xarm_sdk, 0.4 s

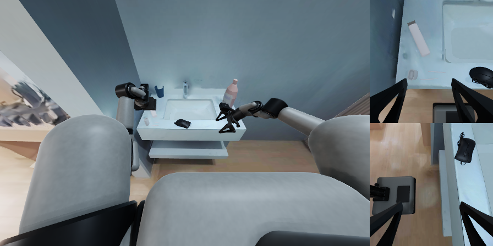R 457 -133 142, 2 67 -75, 100 -4 -1, 89. L 585 281 170, 60 1 -80, 1 -100 0, 71. Base. Camera 64 62 565, 70 0 -72, 0 -100 0
right.set_servo_cartesian([457.0, -132.6, 141.5, -179.6, -41.7, 87.6])
right.set_gripper_position(842)
left.set_servo_cartesian([584.6, 280.8, 169.8, -179.9, -37.1, 0.5])
left.set_gripper_position(670)
base.move(0.0, 0.0, 0.0)

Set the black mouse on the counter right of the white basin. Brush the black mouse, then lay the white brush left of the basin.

right.set_servo_cartesian([456.8, -132.5, 141.7, -179.5, -41.8, 87.6])
left.set_servo_cartesian([584.6, 280.8, 169.8, -180.0, -37.1, 0.5])
left.set_gripper_position(683)
base.move(19.2, 1.1, 0.0)
